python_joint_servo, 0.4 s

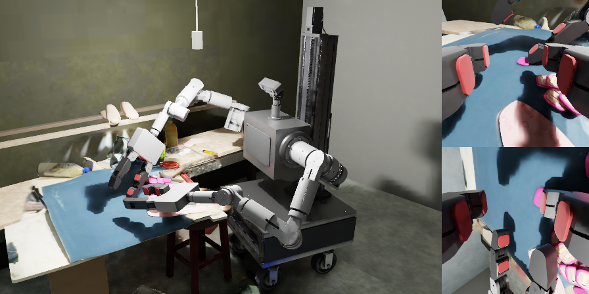R joints 20 84 146 64 101 -32 -59, 804 -80 71, 60 35 -72, -63 -36 -69, 106. L joints -125 -71 145 -102 -27 30 -16, 755 -5 67, 60 -77 -23, -79 -61 0, 106. Torso joints 44. Base. Camera 1000 1547 855, -36 -87 -34, -92 38 0
right.servo_j([0.345, 1.470, 2.548, 1.112, 1.766, -0.556, -1.032])
right.gripper.move(0.106)
left.servo_j([-2.188, -1.231, 2.526, -1.789, -0.475, 0.530, -0.287])
left.gripper.move(0.106)
torso.move(0.044)
base.move(0.000, 0.000, 0.000)

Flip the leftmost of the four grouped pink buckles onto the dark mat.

right.servo_j([0.340, 1.487, 2.544, 1.082, 1.789, -0.558, -1.053])
